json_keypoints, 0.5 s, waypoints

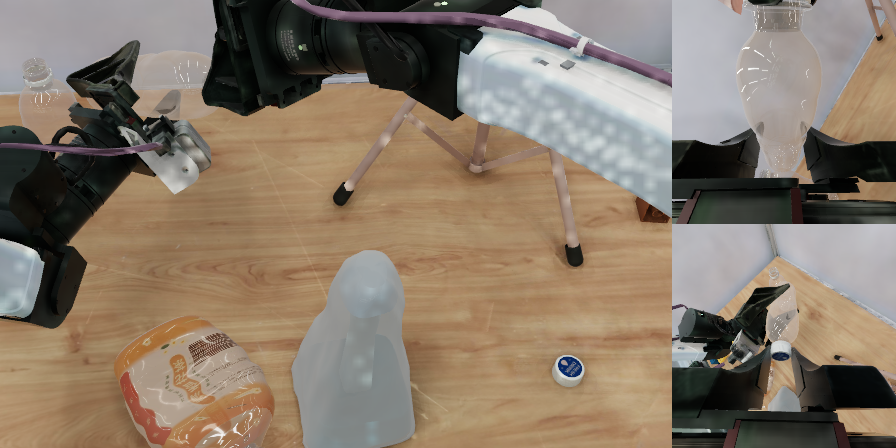R 409 58 287, 57 71 -42, 70 -68 -21, 29. L 493 139 229, 76 -61 23, -11 -47 -87, 58. Camera -121 1 707, 65 -5 -76, -7 -100 0
{"right": {"points": [341.2, -27.0, 336.3, 391.9, 75.2, 291.7, 426.6, 41.5, 281.4]}, "left": {"points": [402.5, 212.2, 201.0, 489.0, 120.5, 195.1, 497.6, 157.4, 263.2]}}

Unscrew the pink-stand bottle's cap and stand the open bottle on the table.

{"right": {"points": [337.3, -32.4, 333.3, 398.6, 52.5, 273.9, 412.8, 49.5, 287.7]}, "left": {"points": [403.3, 212.6, 197.8, 491.8, 130.2, 208.7, 496.3, 147.5, 240.8]}}
